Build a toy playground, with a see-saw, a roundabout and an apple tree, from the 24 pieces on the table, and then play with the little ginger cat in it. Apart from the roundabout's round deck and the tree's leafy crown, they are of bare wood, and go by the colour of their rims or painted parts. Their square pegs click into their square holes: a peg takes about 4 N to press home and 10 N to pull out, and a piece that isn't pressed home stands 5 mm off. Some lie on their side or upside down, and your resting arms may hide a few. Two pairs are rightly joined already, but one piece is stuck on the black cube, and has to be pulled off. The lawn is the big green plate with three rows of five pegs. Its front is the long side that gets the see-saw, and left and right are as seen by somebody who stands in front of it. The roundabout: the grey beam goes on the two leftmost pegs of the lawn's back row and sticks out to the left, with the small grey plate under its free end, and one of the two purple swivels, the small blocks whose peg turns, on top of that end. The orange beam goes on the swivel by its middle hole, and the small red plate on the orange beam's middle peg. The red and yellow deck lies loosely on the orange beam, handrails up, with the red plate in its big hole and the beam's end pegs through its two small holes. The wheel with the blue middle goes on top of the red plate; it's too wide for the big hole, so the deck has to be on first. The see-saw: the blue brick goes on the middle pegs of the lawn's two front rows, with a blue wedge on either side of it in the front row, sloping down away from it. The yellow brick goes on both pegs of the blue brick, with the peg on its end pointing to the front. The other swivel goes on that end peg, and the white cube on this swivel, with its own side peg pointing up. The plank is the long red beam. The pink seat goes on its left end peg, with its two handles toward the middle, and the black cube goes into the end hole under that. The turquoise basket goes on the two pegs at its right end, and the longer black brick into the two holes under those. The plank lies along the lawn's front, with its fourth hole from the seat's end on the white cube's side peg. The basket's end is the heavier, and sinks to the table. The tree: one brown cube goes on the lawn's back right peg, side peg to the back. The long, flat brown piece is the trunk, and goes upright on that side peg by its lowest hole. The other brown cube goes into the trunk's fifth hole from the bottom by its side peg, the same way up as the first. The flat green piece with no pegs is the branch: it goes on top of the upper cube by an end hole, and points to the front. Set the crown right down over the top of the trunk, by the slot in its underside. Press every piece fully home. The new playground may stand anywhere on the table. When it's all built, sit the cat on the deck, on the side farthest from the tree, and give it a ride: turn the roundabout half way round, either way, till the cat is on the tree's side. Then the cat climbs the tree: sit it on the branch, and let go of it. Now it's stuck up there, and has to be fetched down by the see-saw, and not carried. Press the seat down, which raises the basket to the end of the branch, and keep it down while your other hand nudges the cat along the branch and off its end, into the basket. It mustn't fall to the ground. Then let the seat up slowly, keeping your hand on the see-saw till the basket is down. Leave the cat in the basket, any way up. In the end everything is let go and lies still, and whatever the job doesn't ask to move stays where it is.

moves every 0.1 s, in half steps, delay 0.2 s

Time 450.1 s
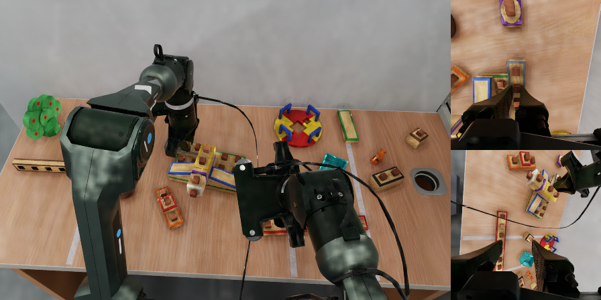C555 R528642330492588546485453587052 L481667375501600500524500597013

L493530486490500503490
L495516490494500502490
L500502496498500500490
L500504498
L500506502500500500490
L502506502
L502506500
L500506500
L500506500
L500506500
L500506500
L500504500
L500504500
L500504500
L500504500
L500504500
L500504500
L500504500
L500502500
L500498500
L500500500500500500523
L500500500500500500523
L500500498500500500518
L497500488
L497500486494500500500
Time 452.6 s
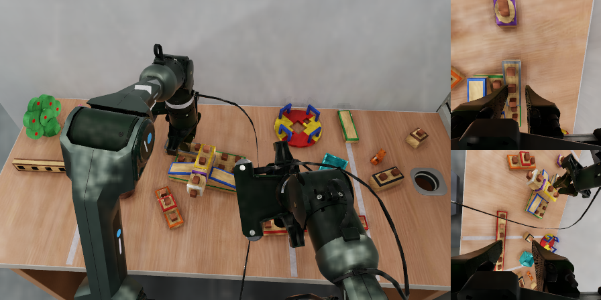C555 R528642330492588546485453587052 L482667377502600503524496597034

L497500486494500500500
L497502488494500500500
L497502488494500500500
L497500490
L498480494
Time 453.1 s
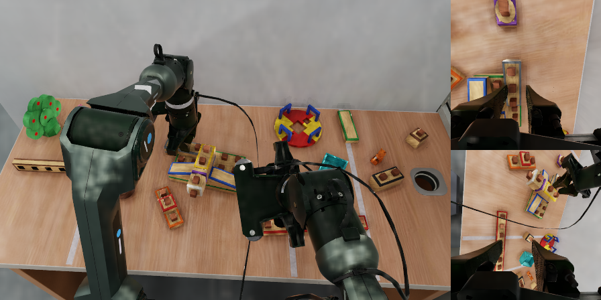C555 R528642330492588546485453587052 L482667376502600502524498597034

L500460498
L499448510506500500500
L495442520512498497500
L482438533520498497519
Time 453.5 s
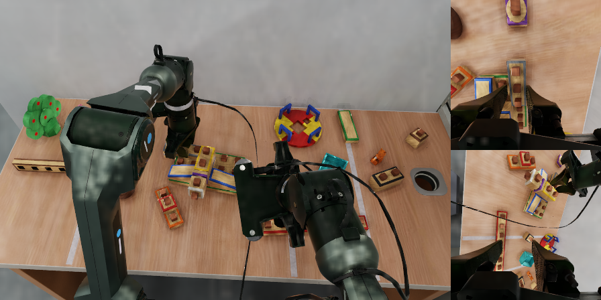C555 R528642330492588546485453587052 L481667372500600494524505597035

L468436542526498497519
L446442549526496499510
L429450552524496499500
L440458547522498501500
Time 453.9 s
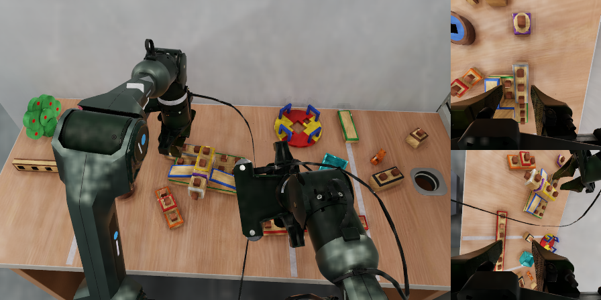C555 R528642330492588546485453587052 L476662373501600497523503597053

L436466543520498501500
L432472544518498503500
L430474544516498503500
L434482542514498503500
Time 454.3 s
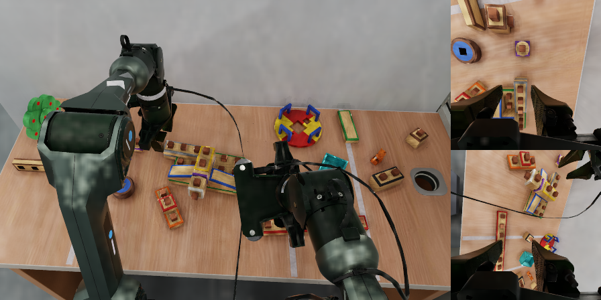C555 R528642330492588546485453587052 L466661375501600499521501598053

L446490537512500503500
L456494532510500503500
L464492532510500503500
L472486534512500503500
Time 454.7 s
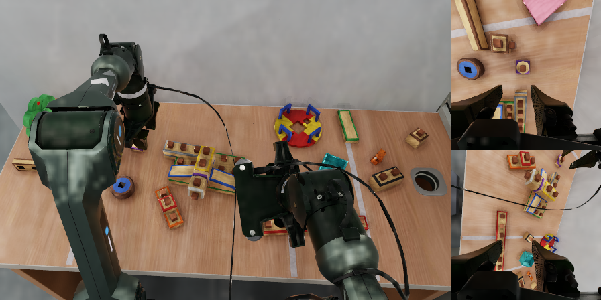C555 R528642330492588546485453587052 L457662376501600498519502598053

L478486531512500503500
L482488531512500503500
L482490531512500503500
L482492531510500503500
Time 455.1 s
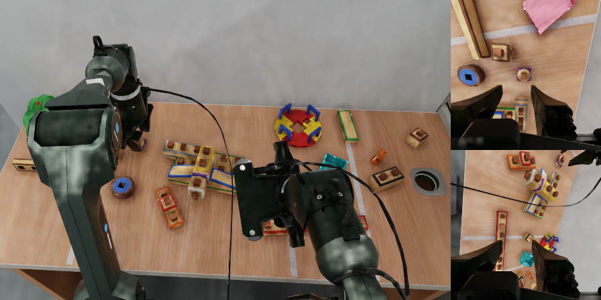C555 R528642330492588546485453587052 L454664376501600496519503598053

L482492531510500503500
L484490533512500503500
L486484531514502503500
L488480531514502503500
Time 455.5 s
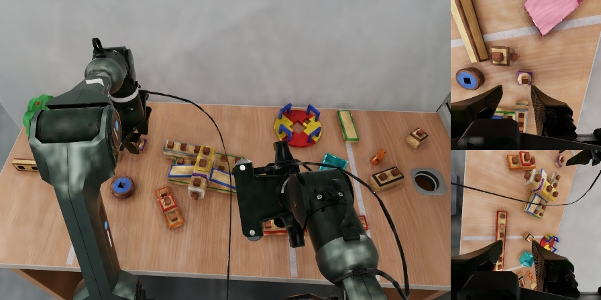C555 R528642330492588546485453587052 L453667376501600494518506598053

L490478533514502503500
L492478532514500503500
L492478532514500503500
L492478530514500503500
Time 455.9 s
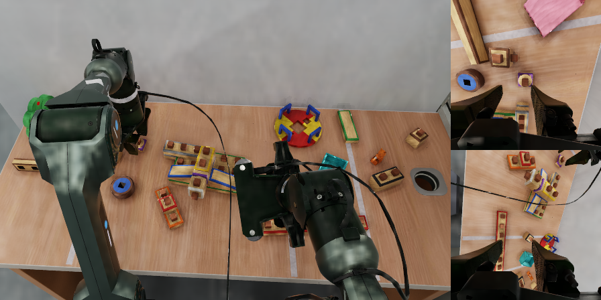C555 R528642330492588546485453587052 L453667376501600494519506598053

L491480526512500503500
L495486518510500501500
L497490512508500500500
L498494506
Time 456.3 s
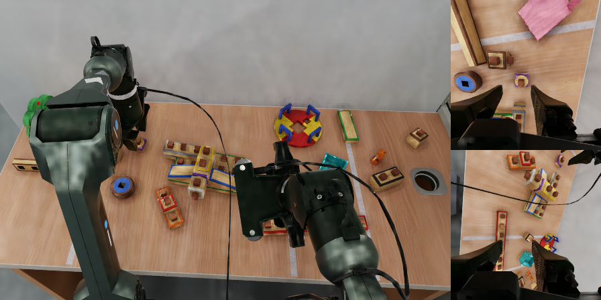C555 R528642330492588546485453587052 L452665379499600497519503598053

L500494504
L502496502
hold
hold
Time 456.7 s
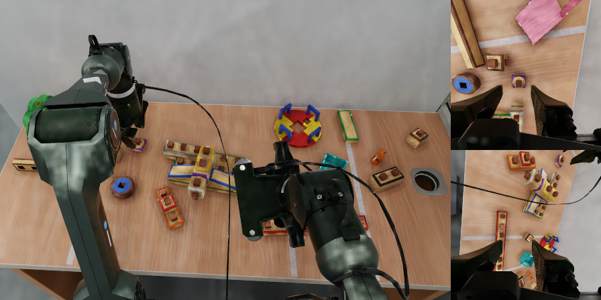C555 R528642330492588546485453587052 L451664380499600500519500598053

hold
L502516500
L502530502
L502534500
L502538498
L502538498
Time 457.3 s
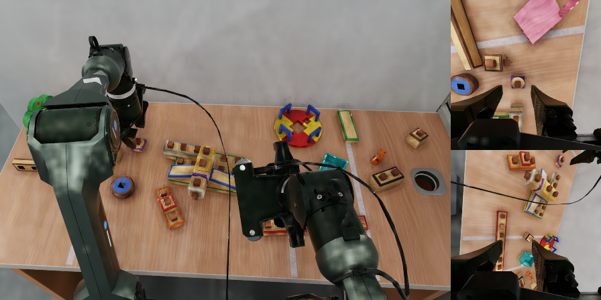C555 R528642330492588546485453587052 L451666381499600501519499598053

L502536496
L504532496
L504528496
L504528496
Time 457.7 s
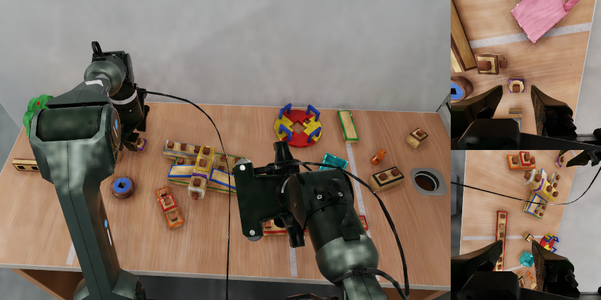C555 R528642330492588546485453587052 L451670381499600502519499598053

L502530496
L502528496
L504522496
L504516494
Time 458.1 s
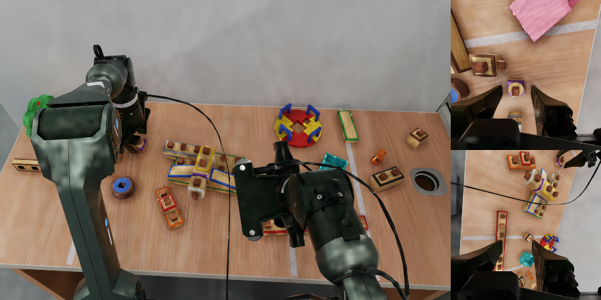C555 R528642330492588546485453587052 L451672381499600502519499598053

L504514494496500500460
L504514494496500500460
L502514496496500500460
L502512496498500500471
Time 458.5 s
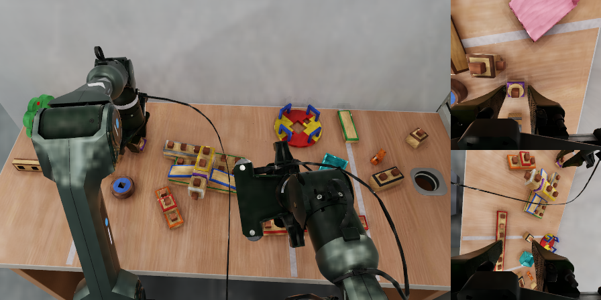C555 R528642330492588546485453587052 L451673381499600501519499598030

L502512496498500500471
L500510496498500500471
L500510496
L502510496
L502508496
L502508496
L502508496
L502508498
L502508496
L502508496
L502508496
L502508496
L500508496
L502508496
L502508496
L502488496
L504468496
L516452493502500500490
L526436495506500500490
L548420493510500499490
